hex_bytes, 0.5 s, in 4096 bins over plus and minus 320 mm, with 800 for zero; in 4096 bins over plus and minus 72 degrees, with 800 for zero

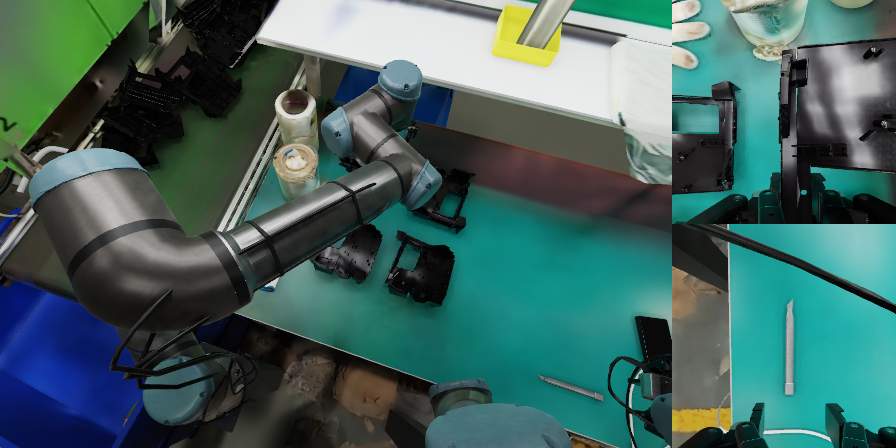R 612 758 -59, 7 100 -3, 31 1 95, 54. L 112 731 452, 0 100 0, 41 0 91, 28. Camera 915, 0 92 39, 100 0 0

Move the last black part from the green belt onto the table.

80080080080080080062E7FF802A287FE7FF7FBFED
